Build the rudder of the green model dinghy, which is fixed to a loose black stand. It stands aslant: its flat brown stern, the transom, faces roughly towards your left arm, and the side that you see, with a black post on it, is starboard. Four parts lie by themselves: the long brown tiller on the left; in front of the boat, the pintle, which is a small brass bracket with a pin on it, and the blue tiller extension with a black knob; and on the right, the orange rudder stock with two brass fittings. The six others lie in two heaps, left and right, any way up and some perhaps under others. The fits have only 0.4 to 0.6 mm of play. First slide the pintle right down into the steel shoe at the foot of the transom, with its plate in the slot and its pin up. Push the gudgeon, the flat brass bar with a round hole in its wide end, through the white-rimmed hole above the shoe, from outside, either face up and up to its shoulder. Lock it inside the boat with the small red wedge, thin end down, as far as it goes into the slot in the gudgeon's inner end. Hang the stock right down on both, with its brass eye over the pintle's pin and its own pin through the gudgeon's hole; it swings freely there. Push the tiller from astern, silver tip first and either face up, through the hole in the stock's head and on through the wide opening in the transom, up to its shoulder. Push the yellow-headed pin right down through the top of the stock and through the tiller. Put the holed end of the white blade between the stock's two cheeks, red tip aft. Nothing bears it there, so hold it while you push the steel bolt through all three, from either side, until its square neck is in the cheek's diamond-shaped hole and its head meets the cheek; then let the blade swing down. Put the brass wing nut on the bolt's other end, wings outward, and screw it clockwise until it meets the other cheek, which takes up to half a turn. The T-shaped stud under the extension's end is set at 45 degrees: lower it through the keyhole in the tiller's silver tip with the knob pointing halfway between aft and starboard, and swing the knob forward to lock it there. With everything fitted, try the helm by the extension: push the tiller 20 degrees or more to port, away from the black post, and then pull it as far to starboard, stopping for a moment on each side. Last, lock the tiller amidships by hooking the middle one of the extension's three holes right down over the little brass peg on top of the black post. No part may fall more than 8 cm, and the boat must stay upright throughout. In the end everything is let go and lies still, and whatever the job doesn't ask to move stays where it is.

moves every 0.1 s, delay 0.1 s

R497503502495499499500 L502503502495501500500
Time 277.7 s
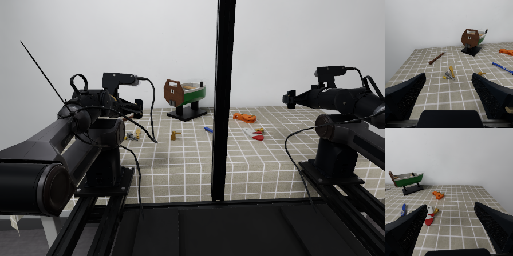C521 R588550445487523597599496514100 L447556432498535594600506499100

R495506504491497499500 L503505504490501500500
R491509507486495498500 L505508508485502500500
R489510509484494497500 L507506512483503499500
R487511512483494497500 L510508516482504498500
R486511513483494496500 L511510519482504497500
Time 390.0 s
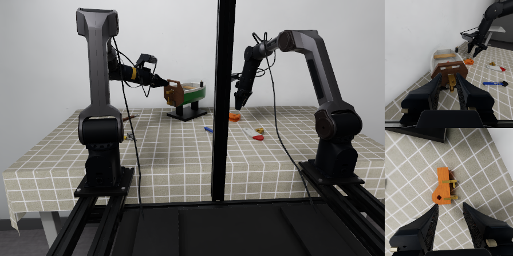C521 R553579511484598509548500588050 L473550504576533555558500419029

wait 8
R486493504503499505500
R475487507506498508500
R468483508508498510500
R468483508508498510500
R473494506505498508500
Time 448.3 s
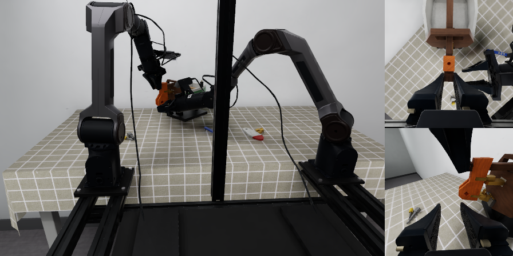C521 R472569480418530549552501586041 L467554493520595523573501432019

L501498502
L501498502
L501498502
L501498502
L501498502
L501498502
L501498502
L501498502
L501498501
L501499501
L501499501
L501499501
L501499501
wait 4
L499499501501500500514
L498499500501500500514
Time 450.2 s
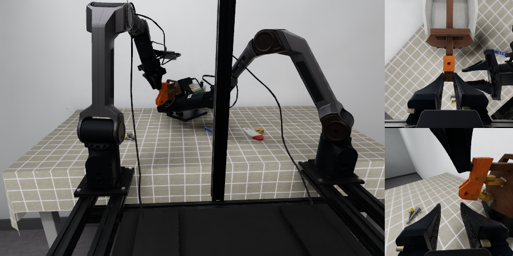C521 R472569480418530549552501586041 L467554493519595524573502432022

L498501498500501500508
L497503492497501500500
L496501490495500500500
L495500488495500500500
L494492486495499500500
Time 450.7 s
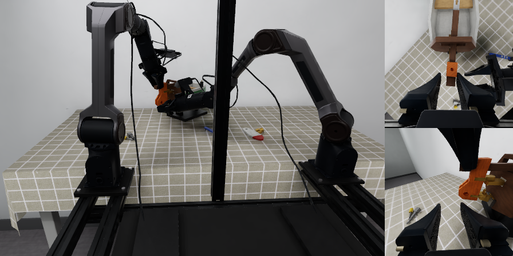C521 R472569480418530549552501586041 L467552496520594529574505432032

L492485483494499500500
L490484480493495499500
L488487477493491498500
L485494476492485497500
L483500474491480496500
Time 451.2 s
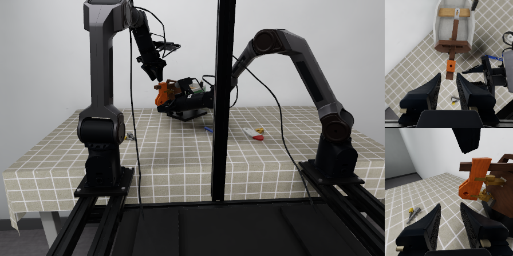C521 R472569480418530549552501586041 L467545494520593531577504437032

L482506471489477496500
L481509471489476496500
L480510473490476496500
L479511474491475496500
L479512474491475496500
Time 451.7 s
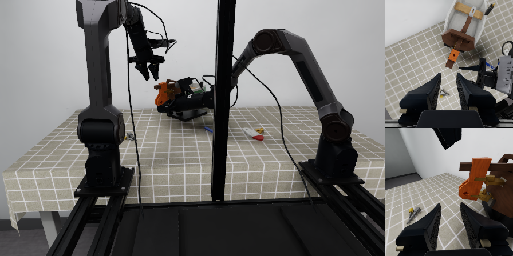C521 R472569480418530549552501586041 L462544488518593532593495463032

L480513474491475496500
L480515474490475496500
L480516474490475496500
L480518474490475496500
L481518474490476496500
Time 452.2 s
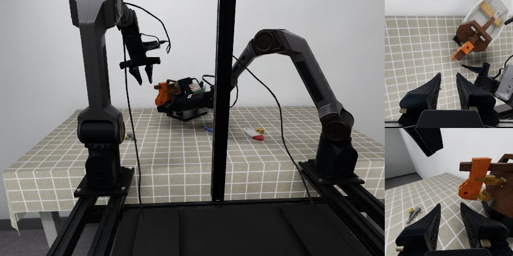C521 R472569480418530549552501586041 L457546482514594532599486497032

L481519474490476496500
L481520473490476496500
L481522473489475496500
L481523473489475496500
L482524473488475496500
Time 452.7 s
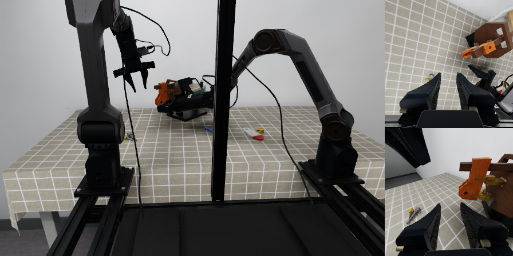C521 R472569480418530549552501586041 L452551476511595530593480530032

L482525473488476497500
L482526473488476497500
L482527472488476497500
L483528472487476497500
L483529472487476497500
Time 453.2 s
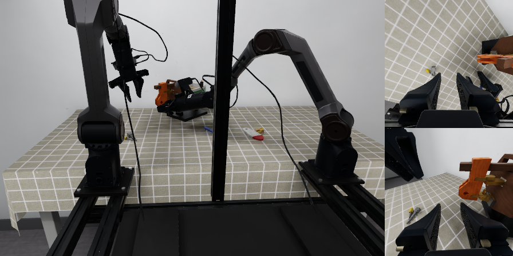C521 R472569480418530549552501586041 L447559470508597524576479561032

L483530472486476497489
L483532471486476497489
L484534471485477497494
L485534471484477498500
L488526475487484499500
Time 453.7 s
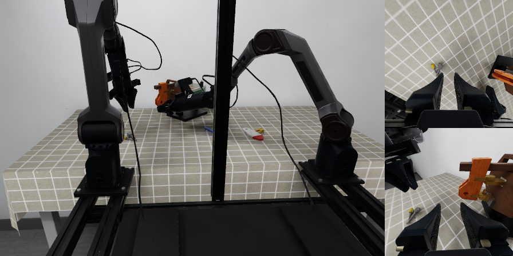C521 R472569480418530549552501586041 L443568465506598517551482584022

L489524476487486499500
L490523476487488499500
L491523475487488499500
L492521476488489499500
L492519477489491499500
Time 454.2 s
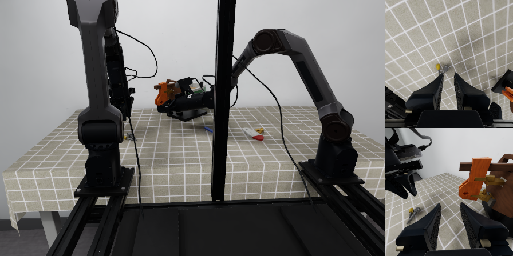C521 R472569480418530549552501586041 L440574462505599510534489593022

L493517478489493499500
L493517478489494499500
L494516478489494499500
L494516477489493499500
L495514478490495499500
